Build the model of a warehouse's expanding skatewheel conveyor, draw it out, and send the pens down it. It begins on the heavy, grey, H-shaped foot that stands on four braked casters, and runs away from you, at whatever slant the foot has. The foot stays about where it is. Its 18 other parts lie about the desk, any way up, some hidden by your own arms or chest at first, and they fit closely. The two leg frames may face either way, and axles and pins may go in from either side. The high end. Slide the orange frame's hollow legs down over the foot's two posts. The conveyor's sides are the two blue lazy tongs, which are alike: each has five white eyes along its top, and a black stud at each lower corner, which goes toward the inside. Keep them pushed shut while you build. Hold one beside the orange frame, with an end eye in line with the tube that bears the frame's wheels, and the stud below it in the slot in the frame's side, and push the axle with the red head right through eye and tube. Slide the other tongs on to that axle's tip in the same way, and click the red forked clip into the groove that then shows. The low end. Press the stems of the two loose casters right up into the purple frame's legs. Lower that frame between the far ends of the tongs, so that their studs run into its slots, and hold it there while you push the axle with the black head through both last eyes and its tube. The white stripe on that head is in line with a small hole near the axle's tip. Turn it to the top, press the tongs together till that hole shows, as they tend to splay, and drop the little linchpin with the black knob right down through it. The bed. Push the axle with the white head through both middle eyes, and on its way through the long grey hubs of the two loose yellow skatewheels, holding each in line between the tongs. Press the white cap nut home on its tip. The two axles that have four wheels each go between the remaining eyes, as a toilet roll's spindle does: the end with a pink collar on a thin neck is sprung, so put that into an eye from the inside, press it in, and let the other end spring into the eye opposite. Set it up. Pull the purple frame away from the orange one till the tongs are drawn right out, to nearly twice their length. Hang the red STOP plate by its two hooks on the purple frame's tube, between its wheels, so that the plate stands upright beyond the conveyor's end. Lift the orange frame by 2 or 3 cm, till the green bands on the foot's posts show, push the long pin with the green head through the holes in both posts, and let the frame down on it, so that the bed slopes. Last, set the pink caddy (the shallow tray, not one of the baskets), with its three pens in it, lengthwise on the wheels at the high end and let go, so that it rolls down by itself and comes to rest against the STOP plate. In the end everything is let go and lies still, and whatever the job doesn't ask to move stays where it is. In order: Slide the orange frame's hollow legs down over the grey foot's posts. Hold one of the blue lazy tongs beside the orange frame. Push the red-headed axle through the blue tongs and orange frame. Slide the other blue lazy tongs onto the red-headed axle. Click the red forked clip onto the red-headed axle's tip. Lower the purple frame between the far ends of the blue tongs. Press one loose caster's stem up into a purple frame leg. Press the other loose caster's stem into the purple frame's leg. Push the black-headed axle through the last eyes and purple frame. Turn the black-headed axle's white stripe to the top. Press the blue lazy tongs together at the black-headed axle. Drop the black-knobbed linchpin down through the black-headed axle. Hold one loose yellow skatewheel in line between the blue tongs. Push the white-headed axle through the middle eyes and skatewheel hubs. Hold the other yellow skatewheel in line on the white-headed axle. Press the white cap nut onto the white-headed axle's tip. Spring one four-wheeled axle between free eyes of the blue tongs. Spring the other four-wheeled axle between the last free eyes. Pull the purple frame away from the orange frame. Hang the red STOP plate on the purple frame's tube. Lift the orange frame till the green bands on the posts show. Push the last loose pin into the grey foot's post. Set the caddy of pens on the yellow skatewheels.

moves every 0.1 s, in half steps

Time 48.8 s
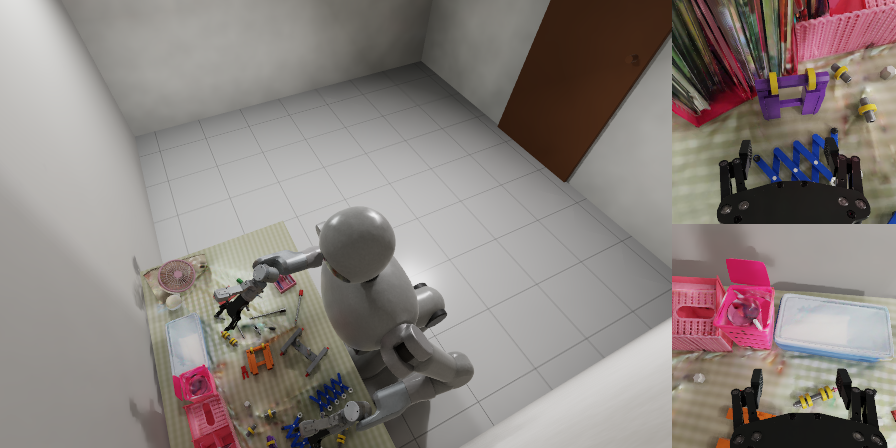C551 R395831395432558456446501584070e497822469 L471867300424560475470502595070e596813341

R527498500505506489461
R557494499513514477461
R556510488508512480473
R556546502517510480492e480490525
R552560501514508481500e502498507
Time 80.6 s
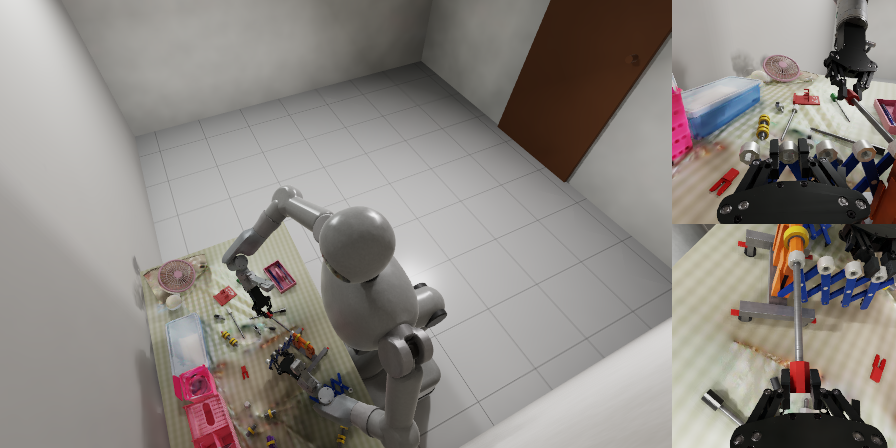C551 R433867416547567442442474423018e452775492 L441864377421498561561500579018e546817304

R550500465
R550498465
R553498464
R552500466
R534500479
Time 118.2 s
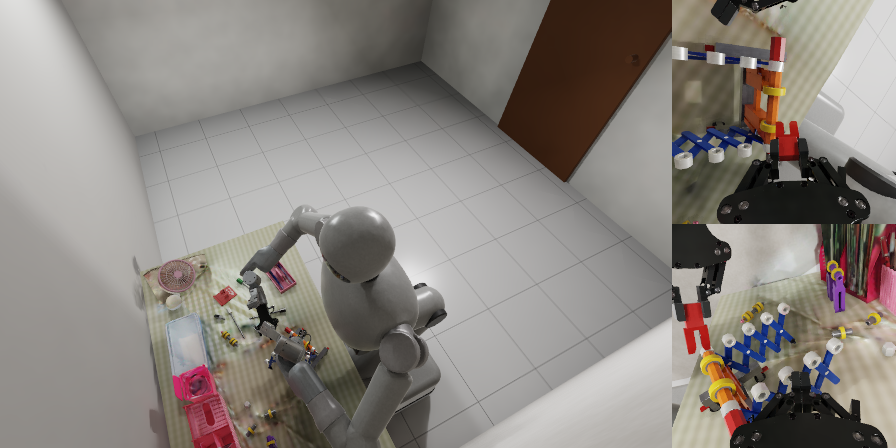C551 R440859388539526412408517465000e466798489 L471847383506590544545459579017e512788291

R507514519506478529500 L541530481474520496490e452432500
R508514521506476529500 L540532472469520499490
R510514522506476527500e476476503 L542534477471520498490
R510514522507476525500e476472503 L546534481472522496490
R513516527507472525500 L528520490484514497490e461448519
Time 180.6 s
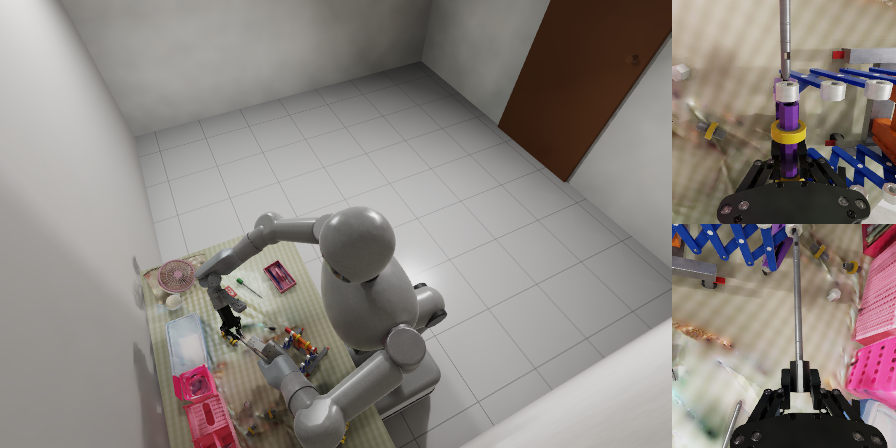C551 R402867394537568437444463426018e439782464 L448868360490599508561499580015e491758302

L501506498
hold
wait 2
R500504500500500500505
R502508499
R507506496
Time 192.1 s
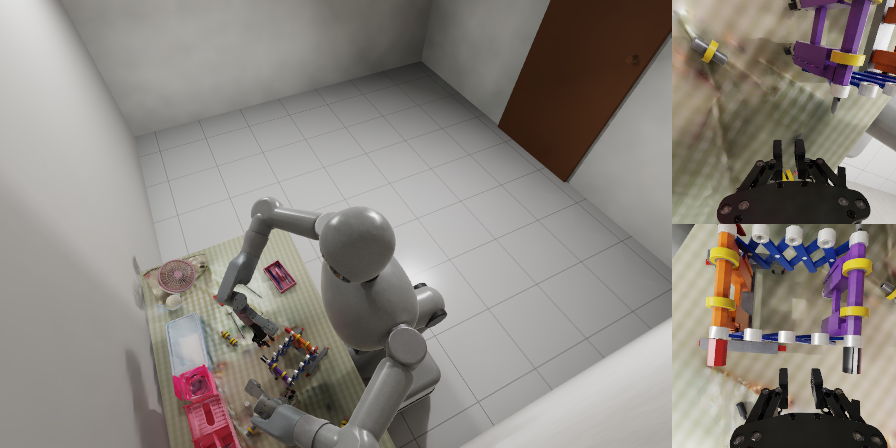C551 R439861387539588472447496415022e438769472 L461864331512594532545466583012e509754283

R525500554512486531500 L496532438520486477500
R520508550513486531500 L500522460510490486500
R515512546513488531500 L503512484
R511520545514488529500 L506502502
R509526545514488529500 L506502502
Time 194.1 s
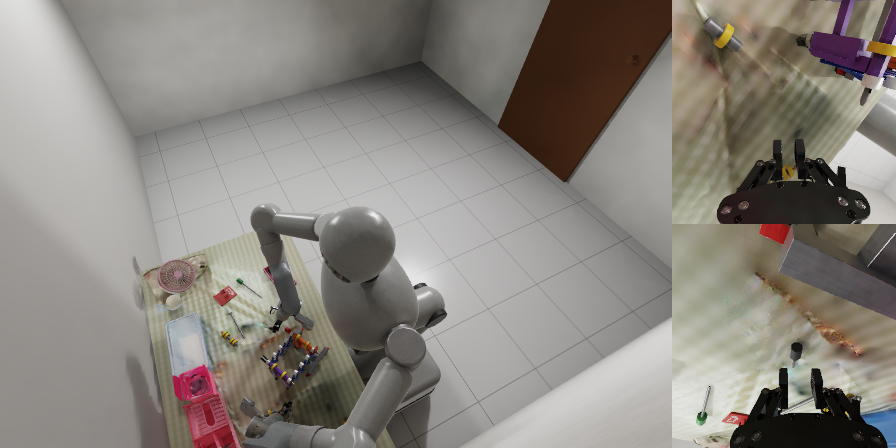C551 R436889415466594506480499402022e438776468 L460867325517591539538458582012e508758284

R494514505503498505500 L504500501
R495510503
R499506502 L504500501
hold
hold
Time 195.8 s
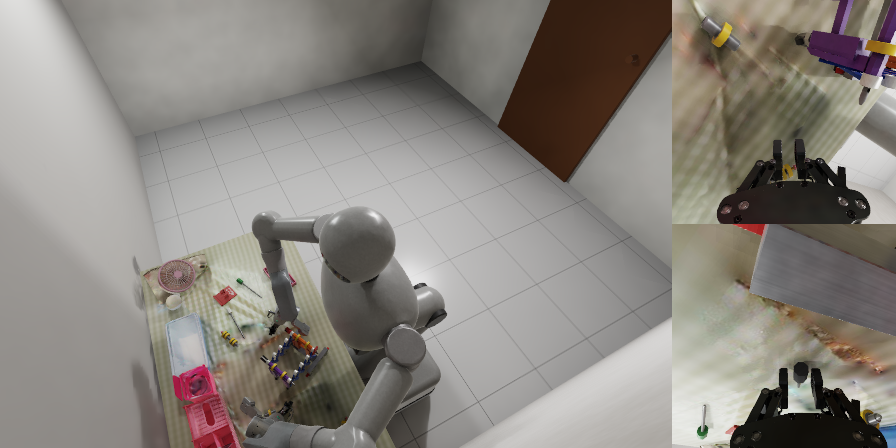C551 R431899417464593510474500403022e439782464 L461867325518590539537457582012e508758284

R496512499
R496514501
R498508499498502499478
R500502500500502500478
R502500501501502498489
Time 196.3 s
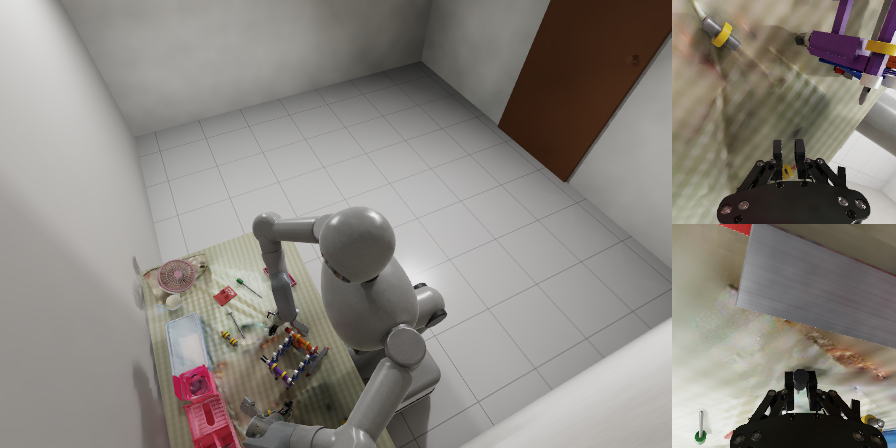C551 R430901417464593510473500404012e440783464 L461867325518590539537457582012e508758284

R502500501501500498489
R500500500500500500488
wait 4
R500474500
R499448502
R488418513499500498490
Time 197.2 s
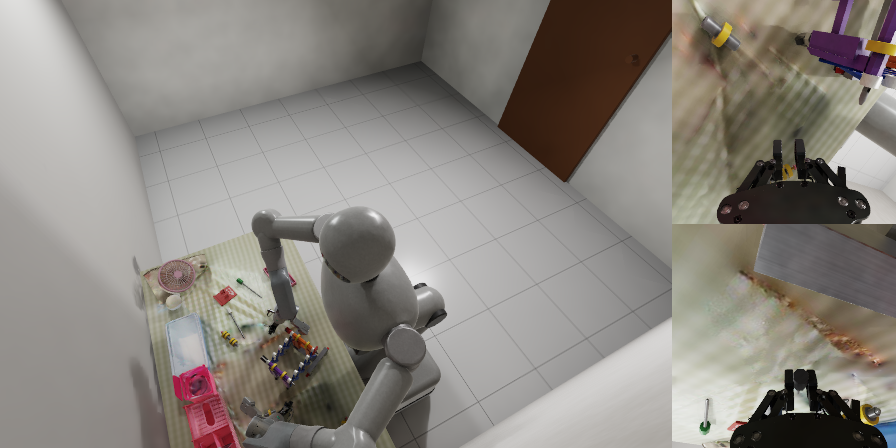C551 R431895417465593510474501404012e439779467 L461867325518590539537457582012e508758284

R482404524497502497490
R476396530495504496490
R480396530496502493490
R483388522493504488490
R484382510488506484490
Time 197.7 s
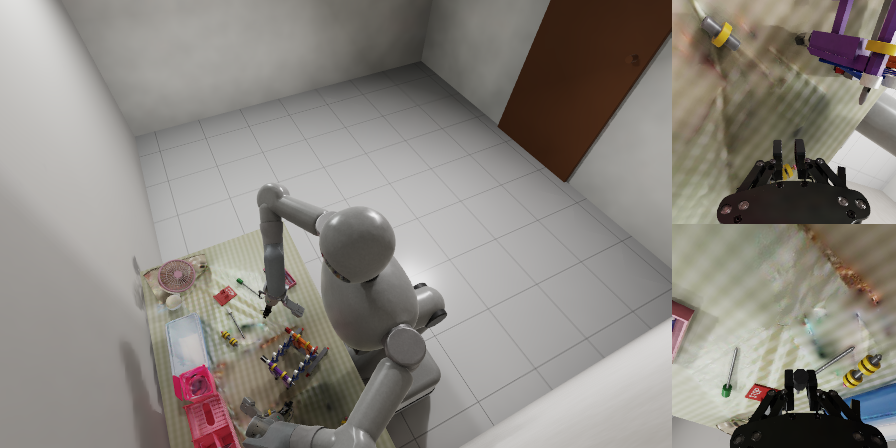C551 R429869425475597508472500404012e443762484 L461867325518590539537457582012e508758284

R488386490485508481490
R494392477484508476490
R501408463483506474490
R505420456483508474490
R509434450483508472490
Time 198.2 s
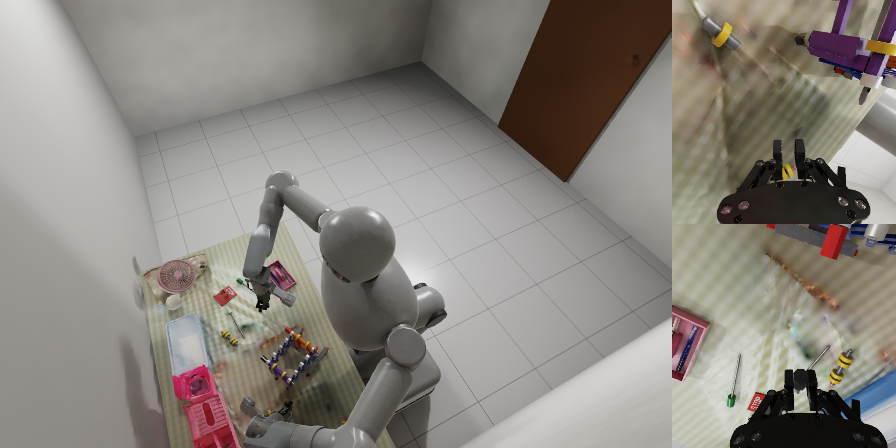C551 R432847418502600495465496407012e449754493 L461867325518590539537457582012e508758284

R511444445482508469490
R516454442482508469490
R518458443484506470490
R521464439484506470490
R521470437484506470490e476488468
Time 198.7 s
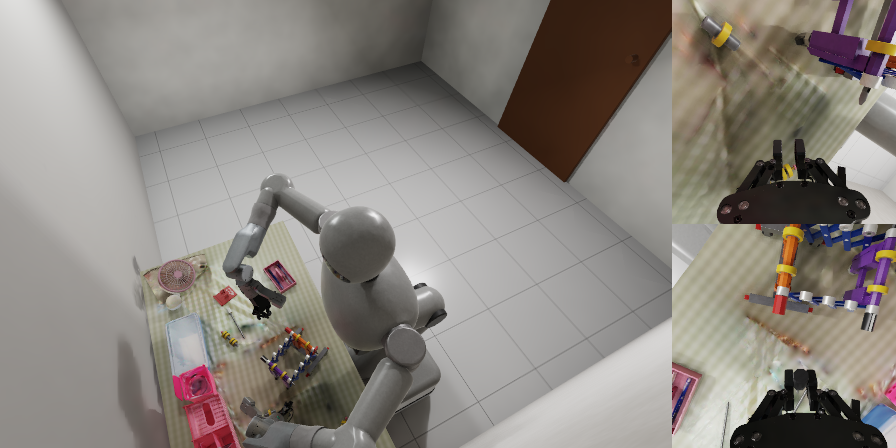C551 R438836403530593479457494410012e445753488 L461867325518590539537457582012e508758284

R526476437485506468490e475490465
R523476438486506471490
R526482435486506471490
R529488433484506470490
R517494457489504480490
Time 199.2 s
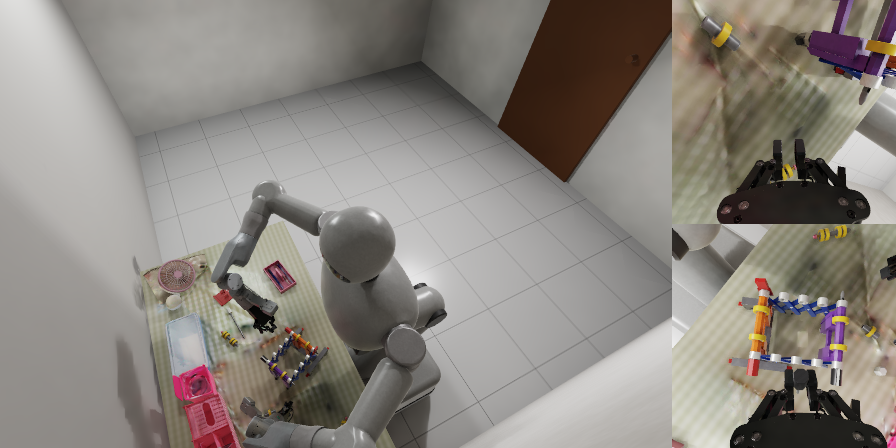C551 R445831387552578466450495413012e439754479 L461867325518590539537457582012e508758284

R519500458493504483490
R526498441489506476490e481512461
R527500447490502478490e483510461
R523512453493502483490
R529516440491504481490
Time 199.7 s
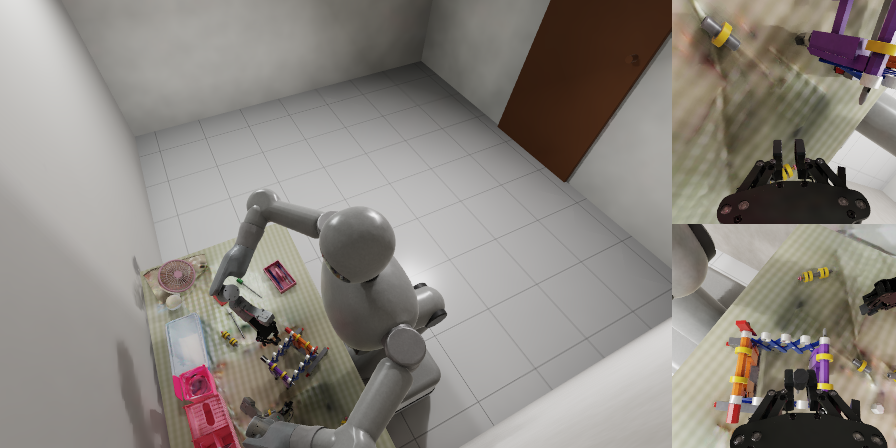C551 R451832374563565457446497416012e436759470 L461867325518590539537457582012e508758284

R531518440491504481490
R528524442492502485490
R528532442494502486490
R531534440494502486490
R520522462496502493490
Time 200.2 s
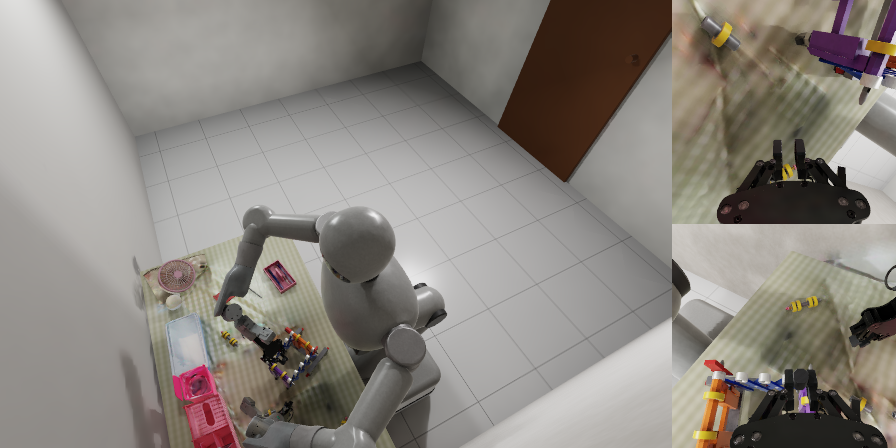C551 R458839360569554452444500417012e433767458 L461867325518590539537457582012e508758284

R519524466497500495490
R516532461497500495490
R522534461497500495490
R516524469
R510522482497500497490
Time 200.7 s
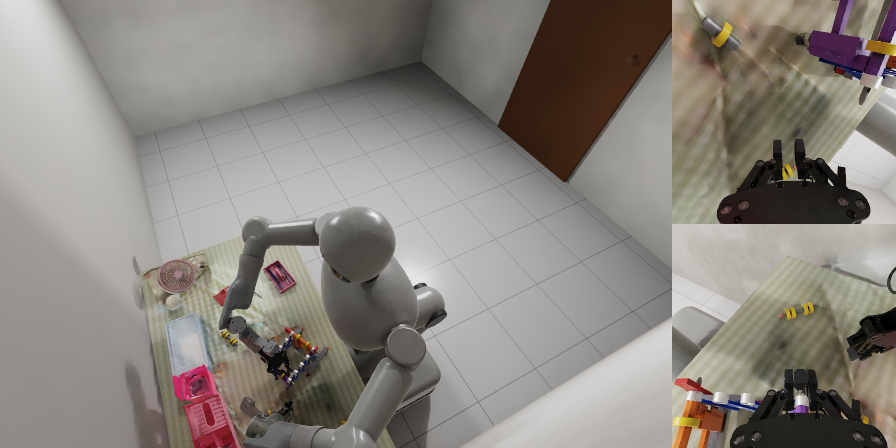C551 R462847352571551451443500418012e434773450 L461867325518590539537457582012e508758284

R505522489
R504522493
R504518495
R501516496
R501514496
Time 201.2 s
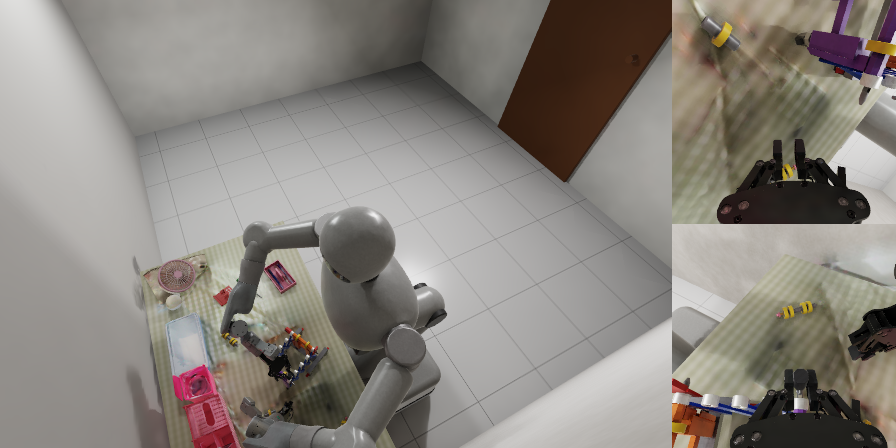C551 R462852350571550451443500418012e434777448 L461867325518590539537457582012e508758284

R504512495
R503514497
R501510496
R501504498
hold
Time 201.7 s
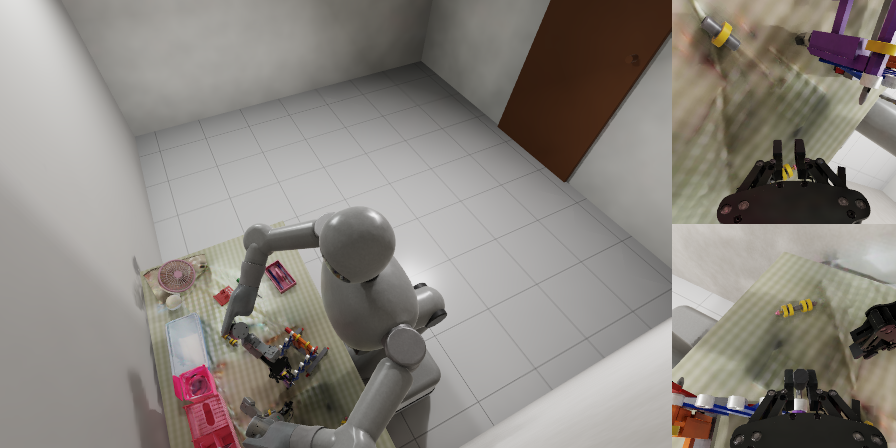C551 R462854349571550451443500418012e435778446 L461867325518590539537457582012e508758284

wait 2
R500504500
R498508499
R498512499
R500514500
R502508501
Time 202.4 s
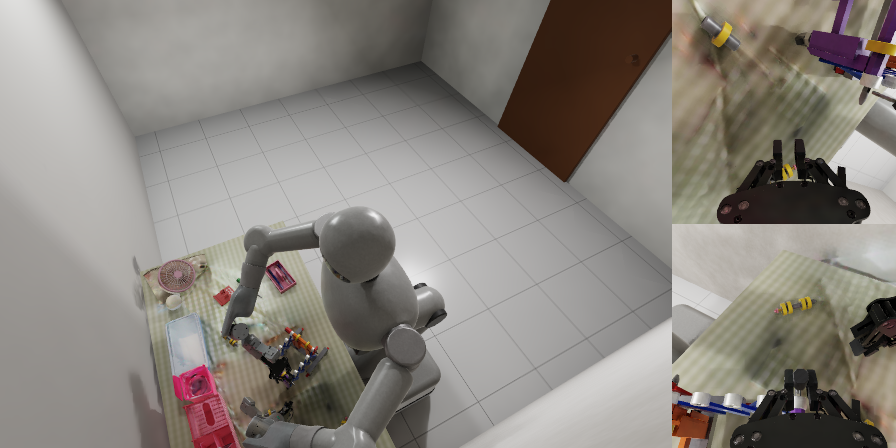C551 R462856349571550451443499418012e435779445 L461867325518590539537457582012e508758284

hold
hold
hold
R500502500500500500508
R500504500
R500506500
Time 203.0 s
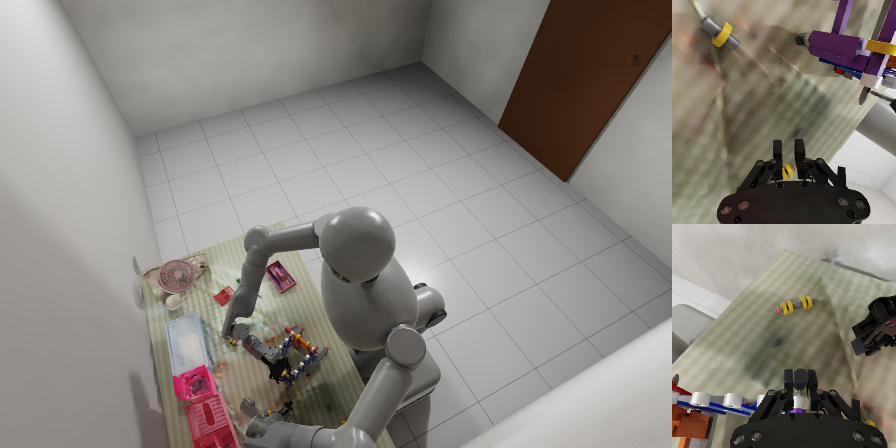C551 R462857349571550451443499418013e435780445 L461867325518590539537457582012e508758284

R500508500
R498508499
R500508500
R500510500
R499514502
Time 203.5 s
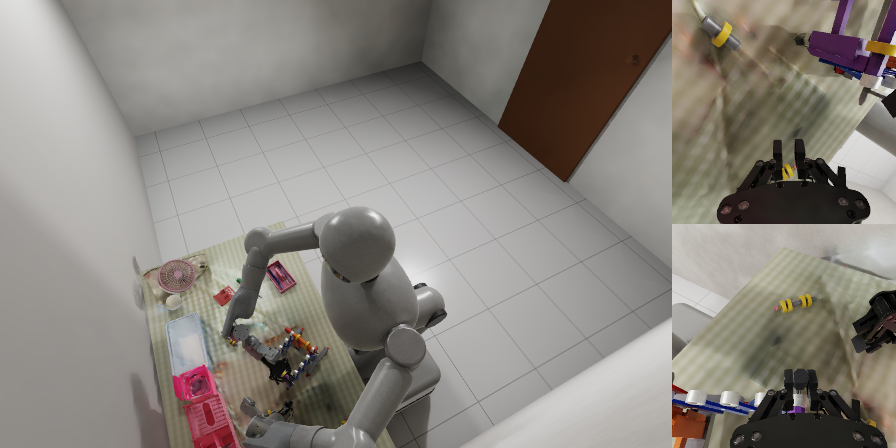C551 R462859349571550450443499418013e436781444 L461867325518590539537457582012e508758284

R499516502
R502516501
R502512501
R500512500
R500514500
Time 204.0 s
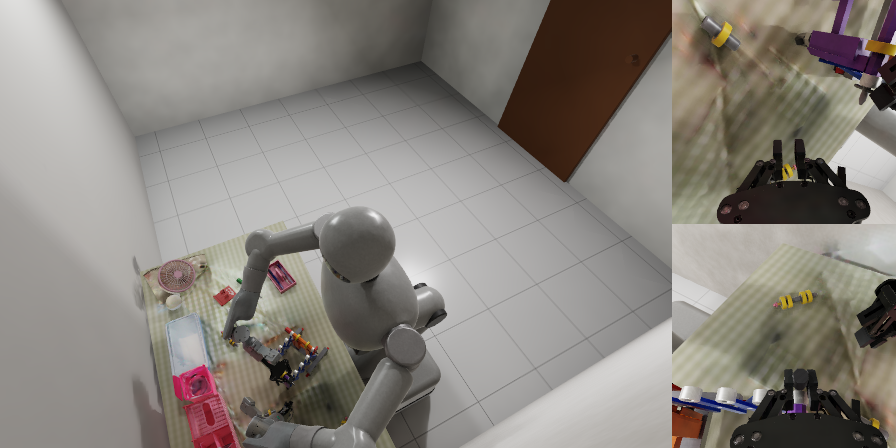C551 R462862349571550450443499418013e437782443 L461867325518590539537457582012e508758284

R502510501
R501504502
hold
hold
hold
R500502500501500498514 L496496501498516506519
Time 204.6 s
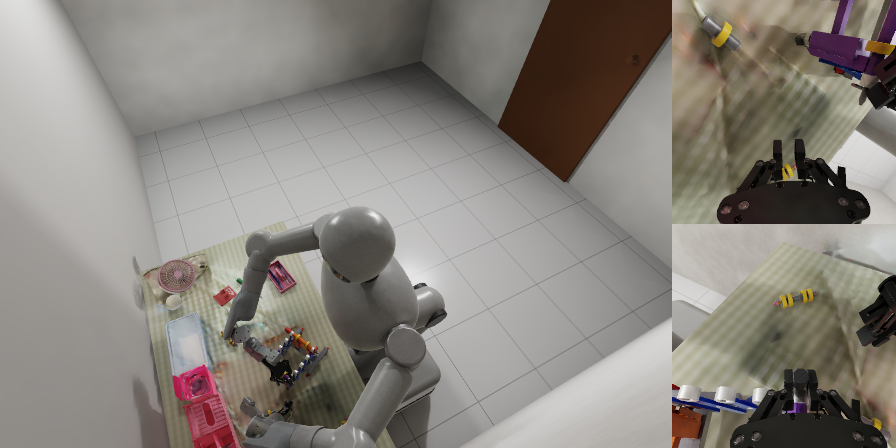C551 R462863349571550451443500418014e437783443 L461867325518591538539458582015e508757284

R500502500501500498513 L491490501496530511519
R501500498500502500509 L490484505498536514513
L490486505498536514500
R489486507 L490490505498536512500e497498503
R477472514 L490492505498536512500e499504502
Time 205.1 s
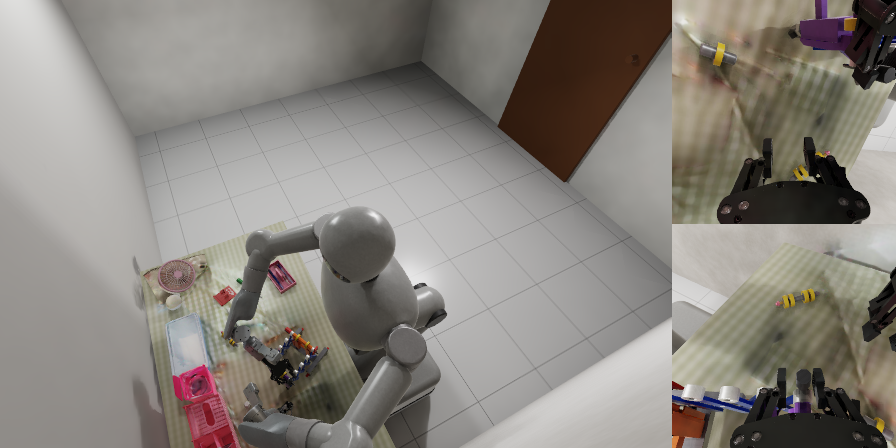C551 R462862351571550451443500418025e437782444 L458865325518594530568466565030e506754286

R468464515 L489494509500534513500
R469462513 L491496508498534512500
R460470528506502508509 L492498506497530510500
R449478543514504515509 L494500505498526508500e500506500
R444482552518506518505 L494500505500524508500e503510497
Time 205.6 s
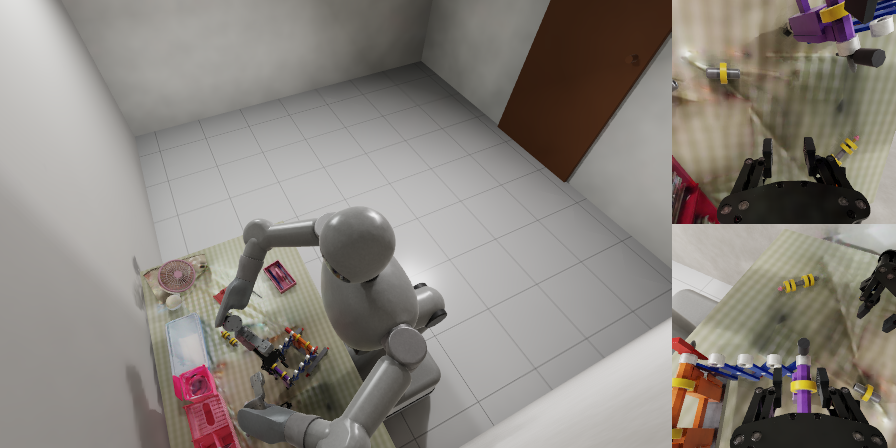C551 R452856359567558453442502419033e434775451 L456864325516596523586475544030e504753287

R463486531509504513500 L497500510503512505500
R465490531509504513500 L496502505500514506500
R457494545516506515500 L494502505500520508500
R444490554518506518500 L495502503498524508500
R463490531509504511500 L497502503499514504500
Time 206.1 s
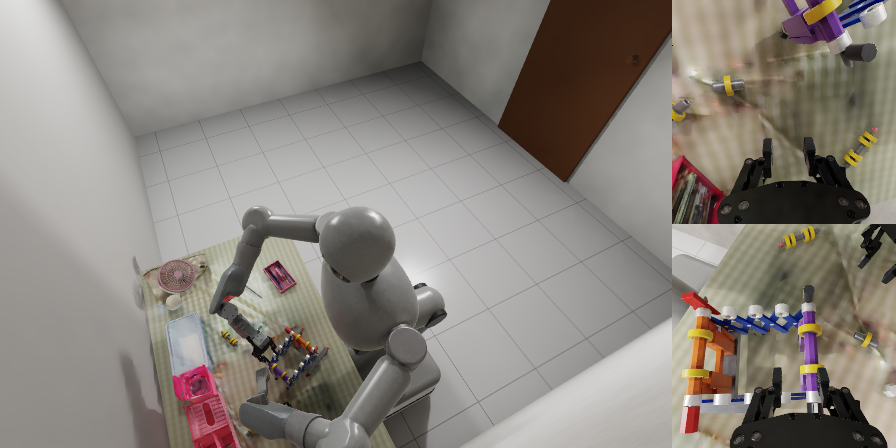C551 R442854369557571459438504422033e433766459 L455864326513597520593481531030e504753287

R466496529509504511500 L497504503499514504500e503512497
R457502543514504517500 L495506503498522508500e504514495
R446500553517506520500 L495506509501522509500
R465498531511504512500 L498502508501514504500
R466500529509504511500 L497504503499514504500
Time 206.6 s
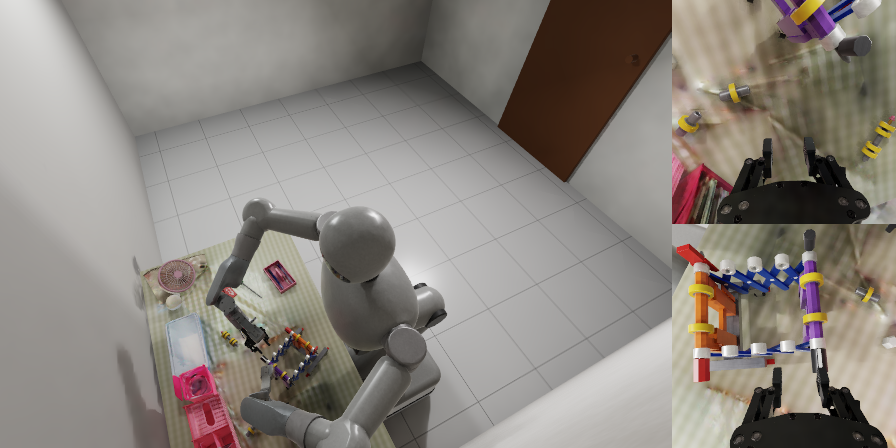C551 R433855379547582466435506424033e434761463 L453865326511598517598486516030e504754287

R457508543514506515500 L495506503500520506500
R448510553518506518500 L496508505500522508500
R465504531509504511500 L497506503498514506500
R466506529509504511500 L499506504499516504500e502512499
R457514543514504515500 L495506503498520506500e503514497
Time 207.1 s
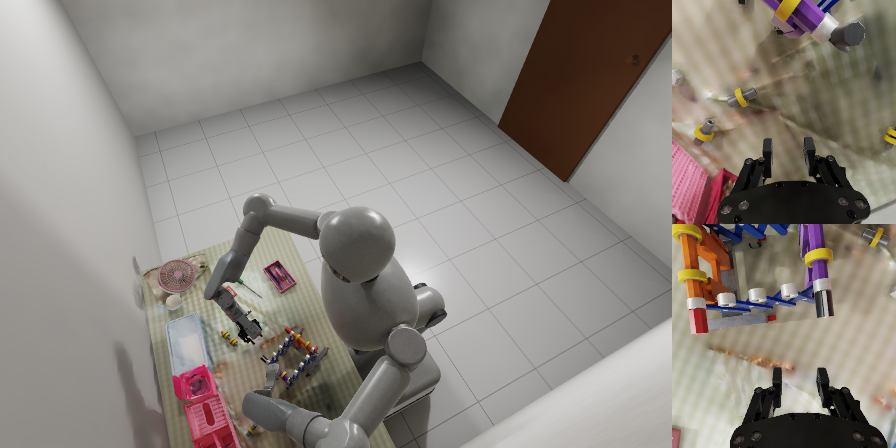C551 R423859390535590475431506428033e434758466 L452867326508599514600492499030e504755287

R451516552518506518500 L496510507500520506500
R465508531511504512500 L498506506501514504500
R468510530509504511500 L498506506501516504500
R456518543514506517500 L496510505498520508500
R449522551516506517500 L494512505498522508500
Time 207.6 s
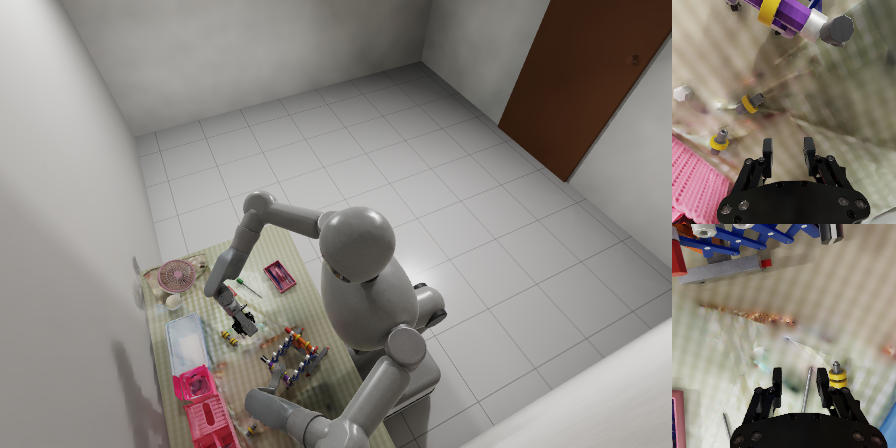C551 R413864401521597486427506431033e434756467 L451869327504599513599498483030e504756287

R465512533511504512500 L498506506501516504500
R465516533511504512500 L495508503499516504500e503514497
R456524541514506515500 L494510500498520508500e505516497
R454528549516506515500 L496514505500520508500
R469520532511504512500e501514502 L499508504501514504500
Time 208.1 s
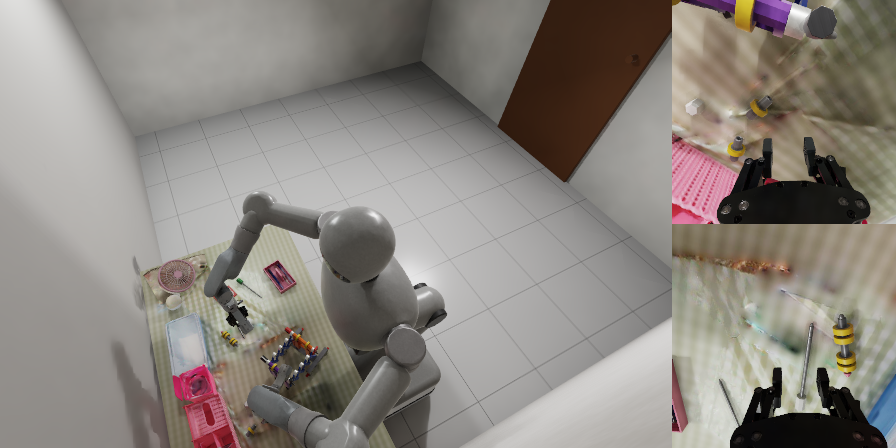C551 R403869412509600497424505435033e434757466 L449871327500599511594504467030e504757287

R469524532511504512500e502518501 L501510504501514504500
R465532539513506512500 L494514505498520506500
R459536546514506515500 L498516506498522506500
R472526531510502509500 L497512503498516506500e503516497
R474528532510504509500 L498512501499516504500e506518495
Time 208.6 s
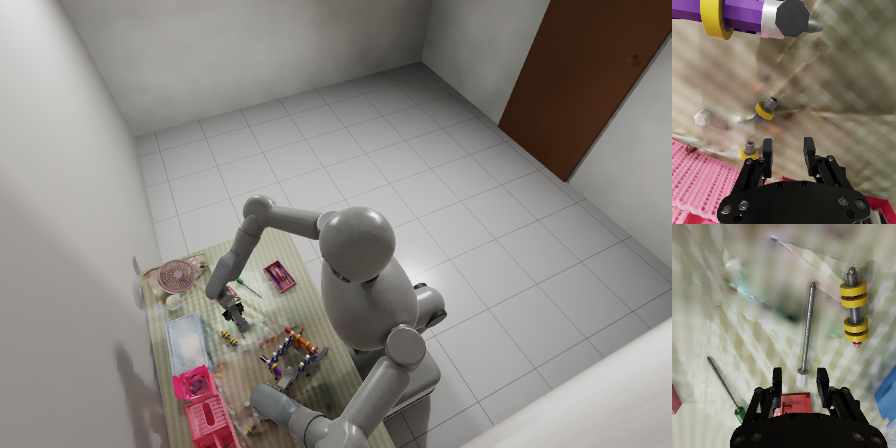C551 R394876421498600507421503438033e434761465 L448874327496599510588508452030e504759288

R464536537513504512500 L498516508501518504500
R461544545515504513500 L495518503500520508500
R474530530512504510500 L497512503500514506500
R476532530512504510500 L499514502499514504500
R464540535512504514500 L497518503498520506500
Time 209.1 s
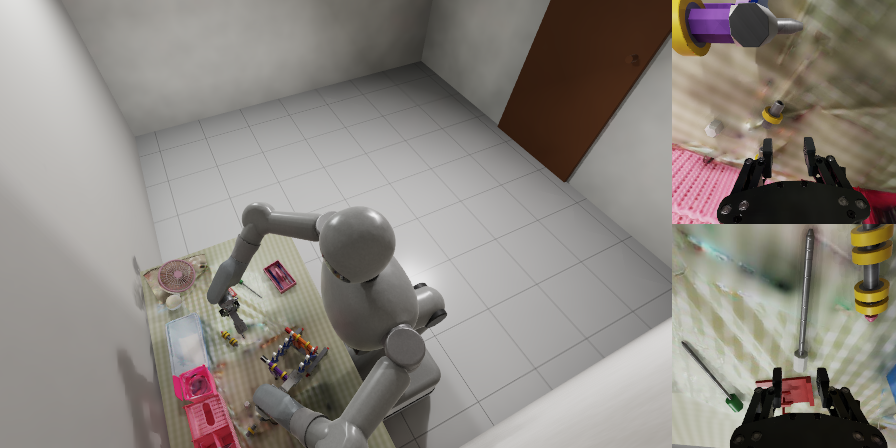C551 R385885430488598518419501441033e433766460 L447877328492599510578513439030e504761288

R464546541513504512500 L497520503498522506500e504520499
R479534529510502507500 L499514502499516504500e507520496
R492516512e504520499 L496522505500518506500
R498504501e504512507 L491530503498530512500
L494536505499532510500
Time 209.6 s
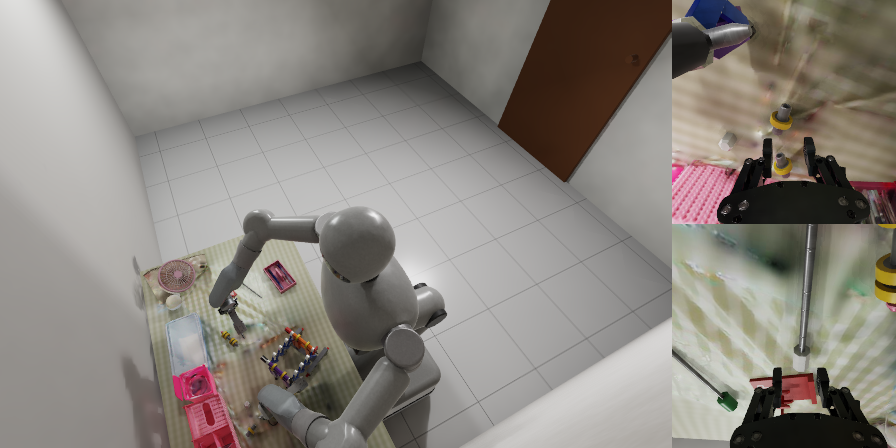C551 R382891435483596524419500442033e434772458 L445882329486598512562518423030e504765288

L497532503498526508500
L498526501498522508500e506526502
L499522504498518506500e509528499
L499520504501512502500
L497516503501510502500
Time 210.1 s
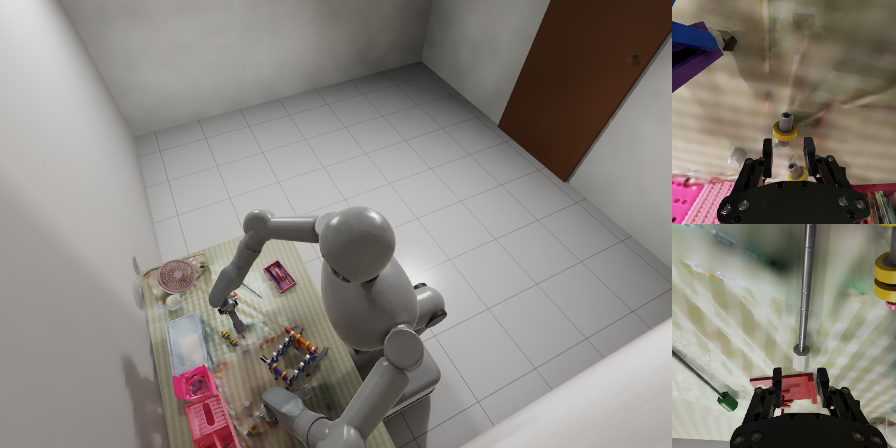C551 R382891435483596524418500442033e434772458 L444888329482598513546520414030e504769289

L496514501499510504500
L499516502499512504500
L499516502499512504500e506518500
L502510501499506502500e507516498
L501504502
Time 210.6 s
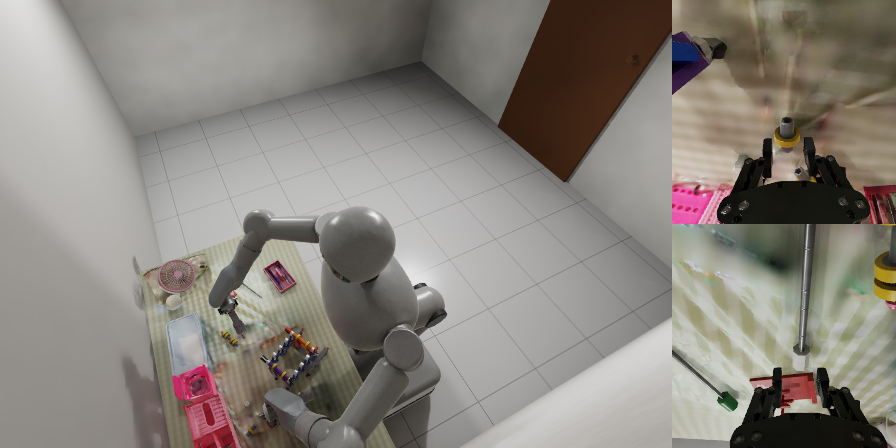C551 R382891435483596524418500442033e434772458 L443891329480597514538521410030e504772290

hold
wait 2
R492516506 L495518503
R486528512500502500500 L493532504
R491530508 L498532506
R495526503 L498526506
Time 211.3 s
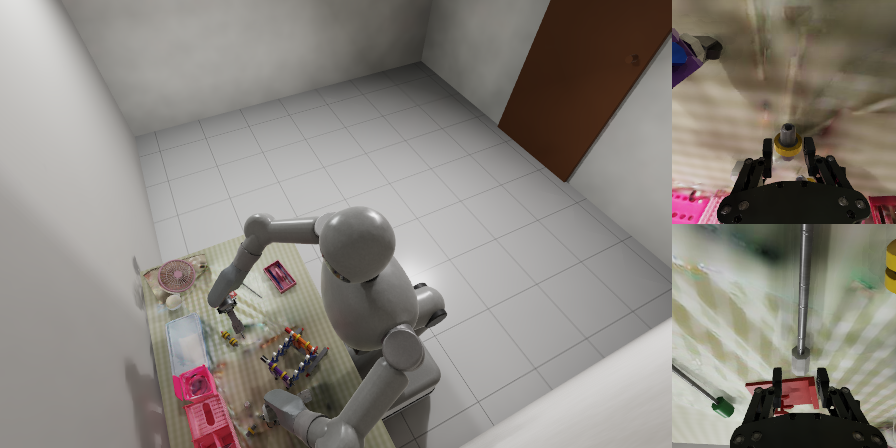C551 R379895438483595525418500443033e435775456 L442895330480597514539521410030e503775292

R495522503 L499522504499502498500
R497518503 L499520504
R498516501 L499516502e503520505
R499512498498502499500 L502514501e506518502
R499512498 L501512502
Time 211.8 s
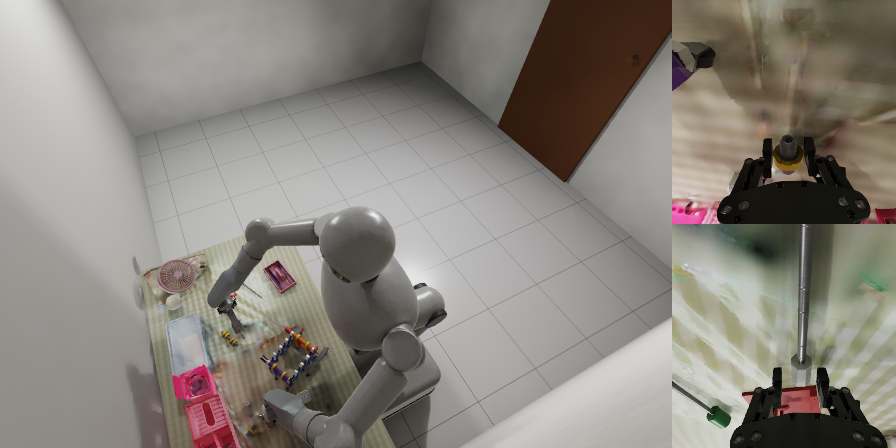C551 R378899439484595525417500444033e436779453 L441899330481597514539520410030e503779294

R499514498 L498512501
R501516498 L496514505
R501512496 L499510504
R501506496500498500466 L501504502500502500469
R502502494500498500466 L499502502500502500469
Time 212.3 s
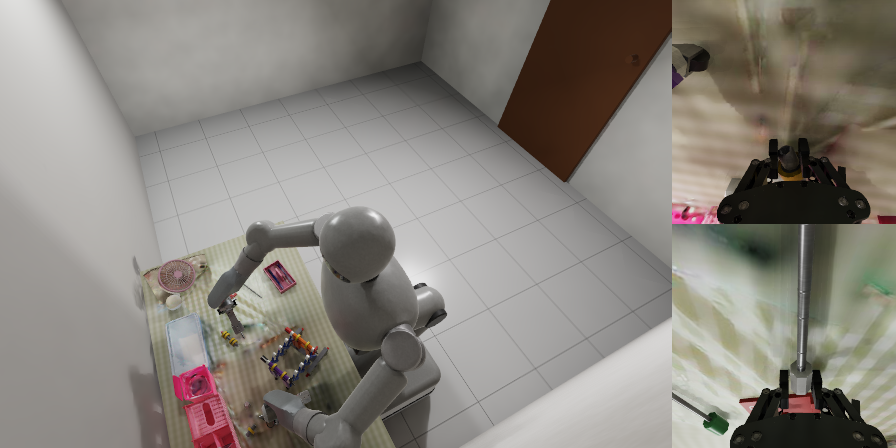C551 R377901440484595525417500444019e436781452 L441901330481597514538520410018e502781295

R502502494498498499479 L499500502500500500481
R502502494498498499483 L502500501500500500483
R502502494500500500483 L502500501500500500483
R502502494500500500483 L502500501500500500483
R504502495
